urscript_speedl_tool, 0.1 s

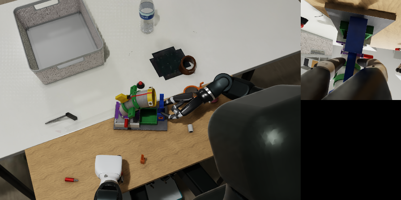R 40 1026 521, -92 39 8, -1 18 -98, 19, tips -21 56 216, -14 91 210, -21 60 145, -42 70 137, -64 81 133. L -101 1072 305, 33 93 15, -24 -7 97, 29, tips 24 91 185, 17 142 182, 26 99 132, 45 106 120, 66 117 112. Camera 1107, 0 88 48, 100 0 0

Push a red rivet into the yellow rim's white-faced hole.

speedl(in_tool([0.000, 0.000, 0.000, 0.00, 0.00, 0.00]), a=5) # right
rq_move(185) # right
set_thumb([0.000, 0.000, 0.000]) # right
set_index([0.000, 0.000, 0.000]) # right
set_middle([0.000, 0.000, 0.000]) # right
set_ring([0.000, 0.000, 0.000]) # right
set_little([0.000, 0.000, 0.000]) # right
speedl(in_tool([0.009, 0.000, 0.028, 0.00, 0.00, 0.00]), a=5) # left
rq_move(191) # left
set_thumb([0.000, 0.000, 0.000]) # left
set_index([0.000, 0.000, 0.000]) # left
set_middle([0.000, 0.000, 0.000]) # left
set_ring([0.000, 0.000, 0.000]) # left
set_little([0.000, 0.000, 0.000]) # left
